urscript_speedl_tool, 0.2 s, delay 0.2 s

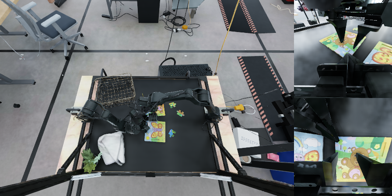R 33 889 292, -9 100 -1, -5 0 100, 47. L -11 897 258, 68 39 62, 67 0 -74, 0. Camera 910, 0 91 42, 100 0 0

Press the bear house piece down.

speedl(in_tool([0.032, 0.007, 0.010, 0.01, 0.33, 0.00]), a=5) # right
rq_move(247) # right
speedl(in_tool([0.000, 0.000, 0.000, 0.00, 0.00, 0.00]), a=5) # left
rq_move(255) # left
